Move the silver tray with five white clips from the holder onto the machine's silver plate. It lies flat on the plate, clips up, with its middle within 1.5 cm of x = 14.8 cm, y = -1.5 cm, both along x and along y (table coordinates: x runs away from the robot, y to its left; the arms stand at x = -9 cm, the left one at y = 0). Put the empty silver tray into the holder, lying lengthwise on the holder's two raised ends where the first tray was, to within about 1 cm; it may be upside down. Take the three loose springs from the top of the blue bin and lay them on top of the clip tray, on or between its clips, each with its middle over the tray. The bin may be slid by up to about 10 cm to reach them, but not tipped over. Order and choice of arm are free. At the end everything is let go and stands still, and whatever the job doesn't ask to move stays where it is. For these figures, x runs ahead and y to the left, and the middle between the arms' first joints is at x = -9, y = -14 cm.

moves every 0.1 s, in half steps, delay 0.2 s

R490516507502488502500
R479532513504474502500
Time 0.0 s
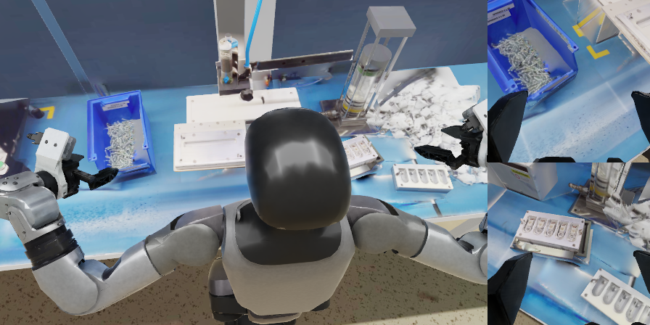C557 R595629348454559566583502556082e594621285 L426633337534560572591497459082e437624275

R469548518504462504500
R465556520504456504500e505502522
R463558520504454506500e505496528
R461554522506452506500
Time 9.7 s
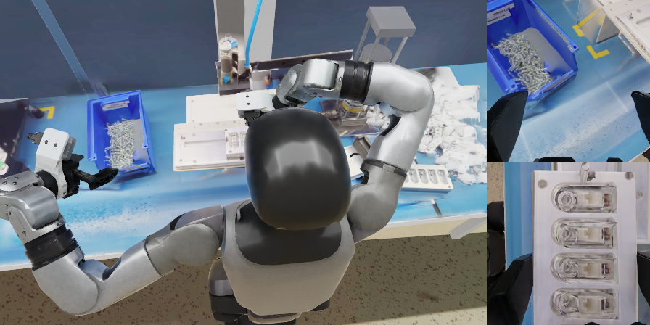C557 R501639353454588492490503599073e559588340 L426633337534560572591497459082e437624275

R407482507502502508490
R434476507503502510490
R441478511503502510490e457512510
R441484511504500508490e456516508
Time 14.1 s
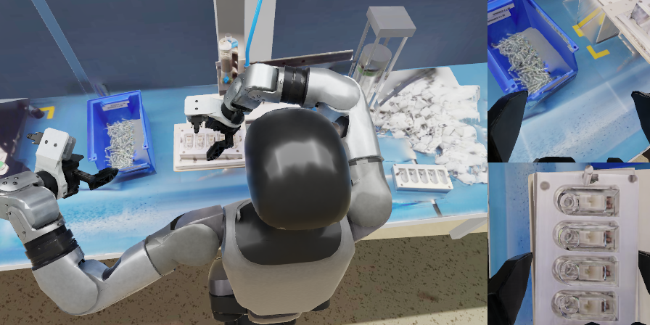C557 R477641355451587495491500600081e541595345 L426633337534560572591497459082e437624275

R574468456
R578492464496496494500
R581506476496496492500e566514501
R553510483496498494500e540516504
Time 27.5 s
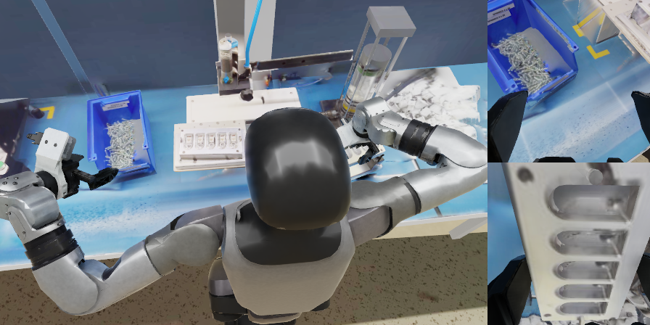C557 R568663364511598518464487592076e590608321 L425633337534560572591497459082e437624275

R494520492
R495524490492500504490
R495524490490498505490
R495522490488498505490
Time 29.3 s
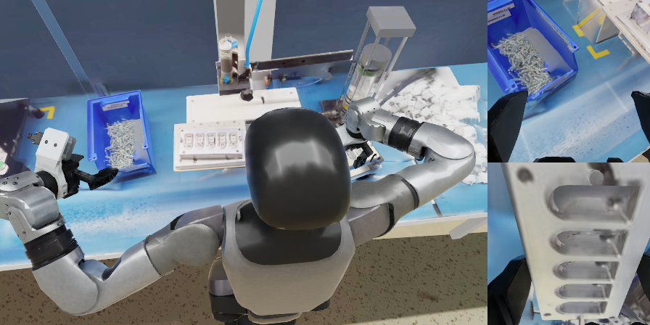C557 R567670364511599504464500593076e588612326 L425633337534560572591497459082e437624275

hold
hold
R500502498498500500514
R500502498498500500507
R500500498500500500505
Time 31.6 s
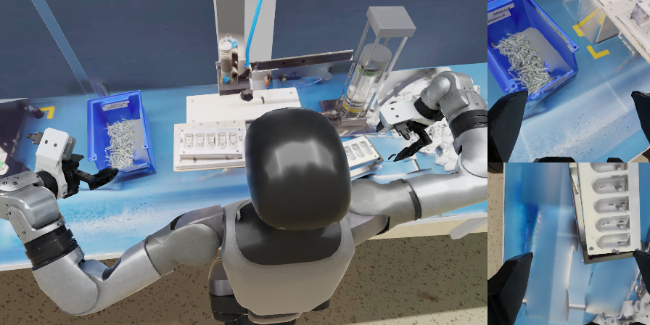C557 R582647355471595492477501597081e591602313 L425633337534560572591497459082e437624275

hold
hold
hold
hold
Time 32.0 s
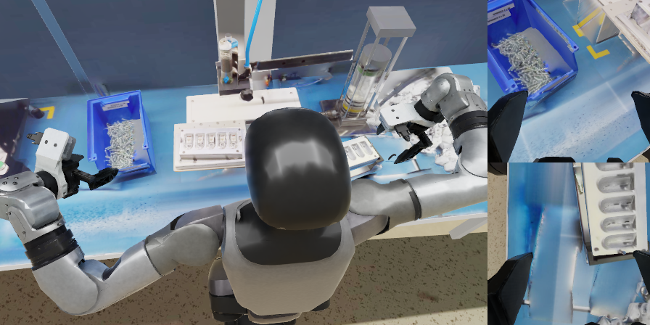C557 R581647355470595492478501597081e591603313 L425633337534560572591497459082e437624275

L499508518504492500466
L496516536508486498466
L499528556512480497480
L496536568512474497500
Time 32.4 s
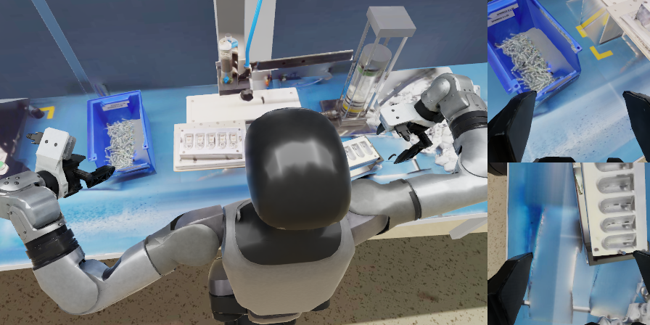C557 R581647355470595492478501597081e591603313 L425634341530557577594499465050e437627277

L501534556508480496500
L501540554504480498500
L497546558502476498500
L499544558502478498500
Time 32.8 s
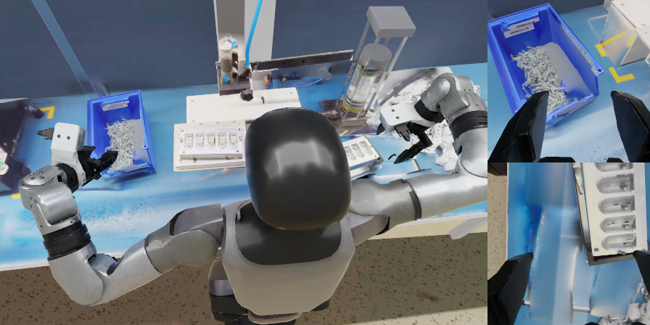C557 R581647355470595492478501597081e591603313 L423639351520551583597499477049e437633281

L499556552488480501500
L499566548478480501500
L502556536478484501500
L499558526472488501500
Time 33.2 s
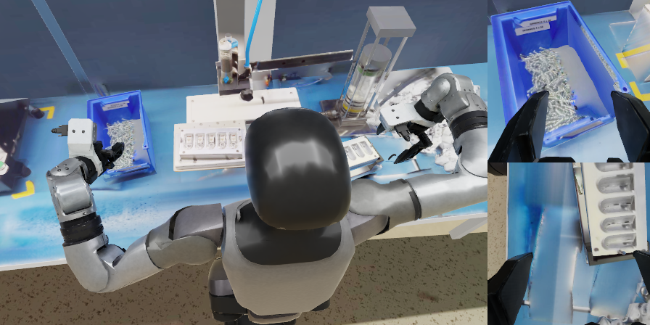C557 R581647355470595492478501597081e591603313 L423647361508554584600499491049e436637287

L499558520468490502500e492482536
L499542514474492503500
L502542508476494501500
L499538510478494501500
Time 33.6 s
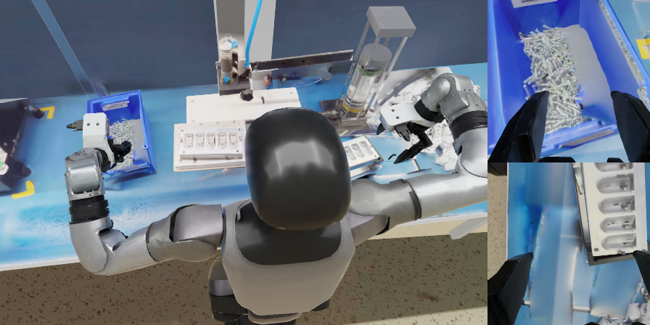C557 R581647355470595492478501597081e591603313 L422658365502568574600499499049e435636295

L497534512478494501500
L500528506480496501500
L500524502484498501500
L500518504488498501500
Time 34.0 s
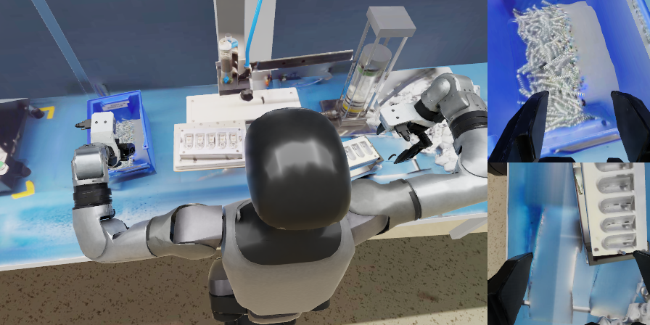C557 R581647355470595492478501597081e591603313 L422663367500576565600499502049e435635299

L498512506490498501500
L498508506490498501500
L496508504492498504500
L496508504492498504500
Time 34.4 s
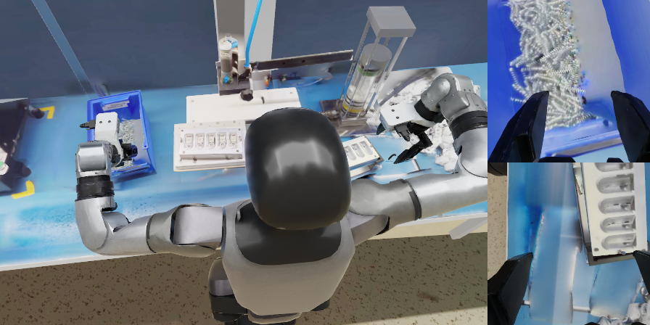C557 R581647355470595492478501597081e591603313 L423666367500580560600498504049e435634302

L496508506492498504500e497484510
L496504506494498502500e498484508
L502498506
L502494506
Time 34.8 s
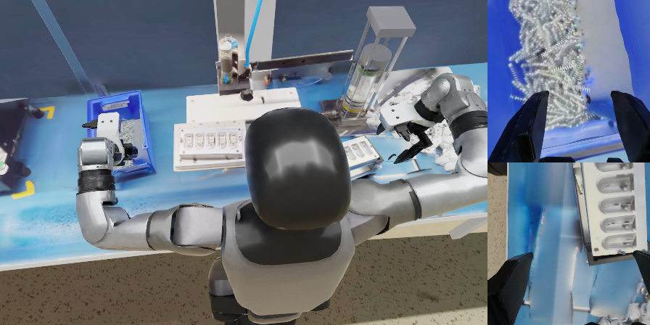C557 R581647355470595492478501597081e591603313 L422669367498583555600499505049e435633304

L502490506
L502490506
L500490506
L500492504
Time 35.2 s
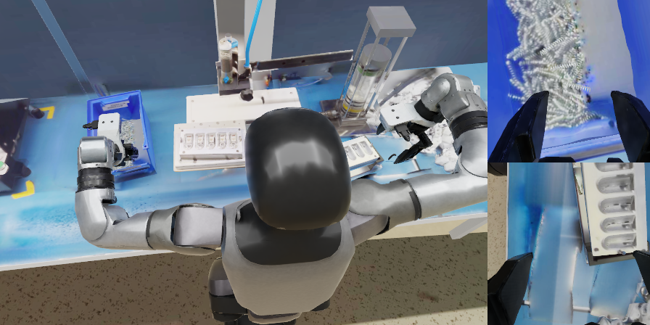C557 R581647355470595492478501597081e591603313 L422669367498583555600499505049e435632304

L500494504
L502496502
hold
hold
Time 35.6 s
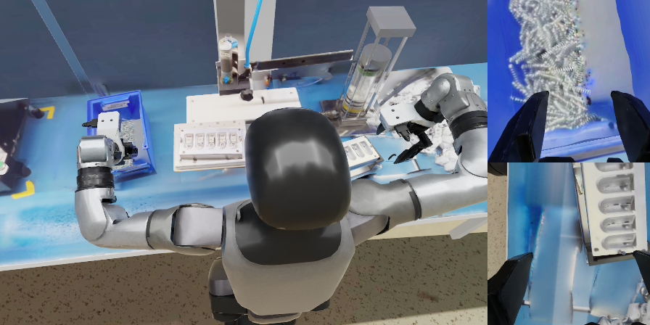C557 R581647355470595492478501597081e591603313 L422668368498583556600499505049e435632304

hold
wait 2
L498512504500508500495
L498522508500518500495
L496522506500516502495
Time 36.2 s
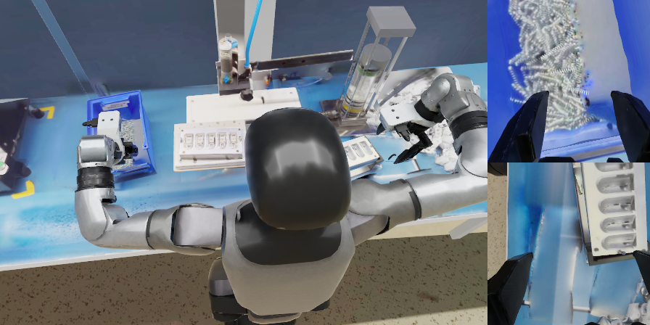C557 R581647355470595492478501597081e591603313 L422668368499583556600499504046e435632304

L494522504500512502500
L496520504500508502500
L496520502500508502500
L498514502500506502500
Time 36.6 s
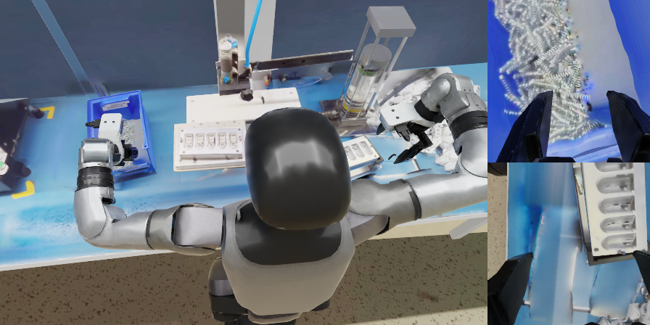C557 R581647355470595492478501597081e591603313 L422671369503582557600499495042e435631304

L498514502
L498516500
L500516500
L500516500
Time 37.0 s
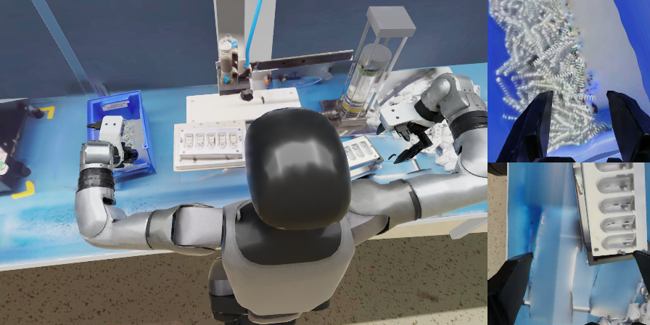C557 R581647355470595492478501597081e591603313 L421674369504582557600500493042e435632304

L500514500
L498508500498500500495
L498504498498500500495
L498502500500500500495
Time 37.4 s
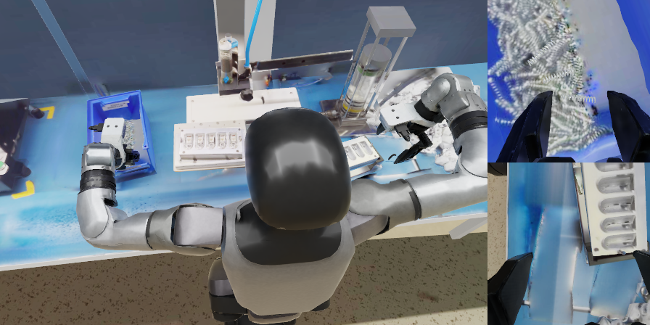C557 R581647355470595492478501597081e591603313 L422675369505582557600500492040e435633304

L498502500500500500495
L498502500500500500495
L498502500500500500495
L500502500500500500495
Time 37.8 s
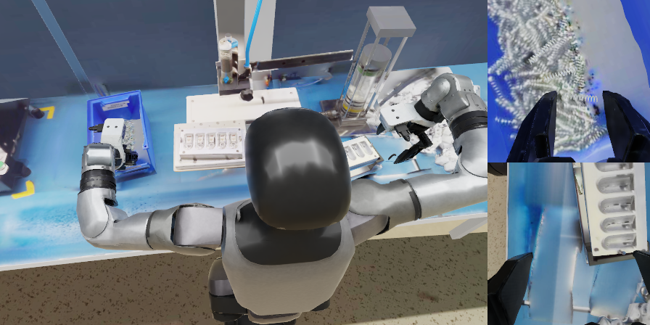C557 R581647355470595492478501597081e591603313 L421675369504582556600500493032e435633304

L502502500500500500495
L502502500500500500495
L502502500500500500495
L502502500500500500495
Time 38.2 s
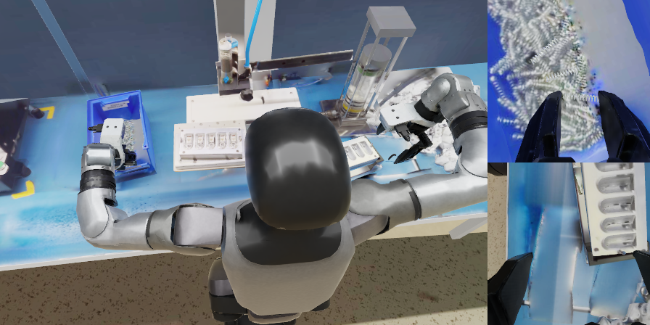C557 R581647355470595492478501597081e591603313 L421675369504582557600500493026e435633304

L502500500500500500495
L500502498498500500495
L500502498498500500508
hold
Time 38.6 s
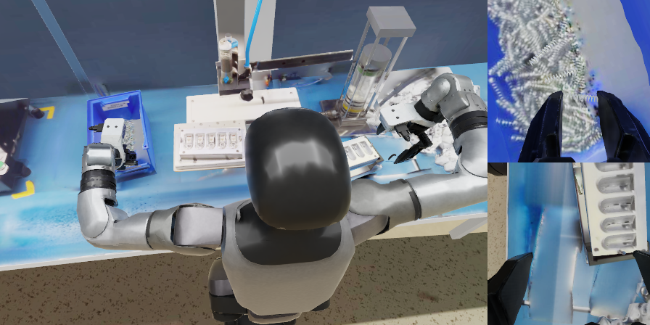C557 R581647355470595492478501597081e591603313 L422675370504582557600500492025e435633304

hold
hold
L500478498
L500456500
L504420502516504499500
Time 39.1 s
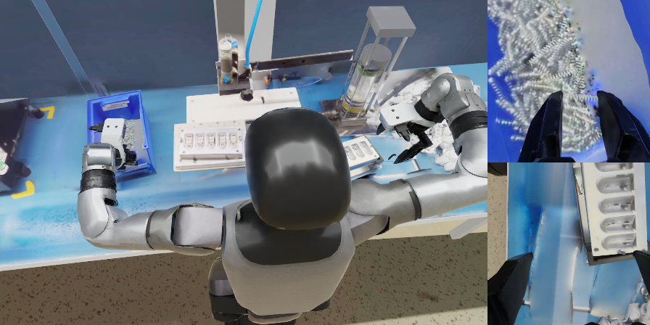C557 R581647355470595492478501597081e591603313 L421674369504583555600500493025e435631303

L506392506532508496500
L512374507544510494500
L517360515552512493500
L530364506550520493500
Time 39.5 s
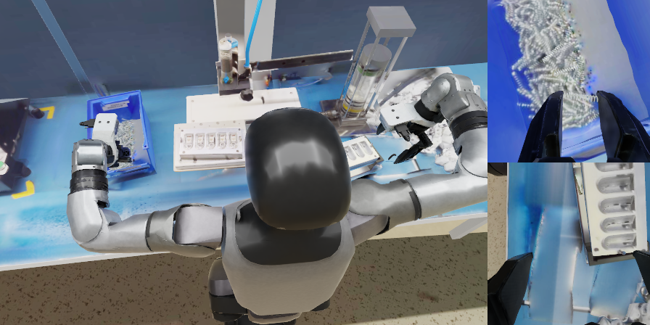C557 R581647355470595492478501597081e591603313 L421663367506578563600499492025e434628299

L540372496546528494500
L553398481536534496500
L560420471528538497500
L543448476518528499500
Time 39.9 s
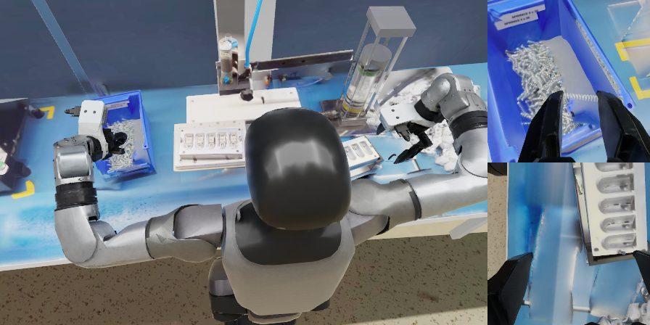C557 R581647355470595492478501597081e591603313 L427644366520560577597497478025e433627293

L547456474514530501500
L556462467512534499500
L546470472510528501500
L550470473510528501500
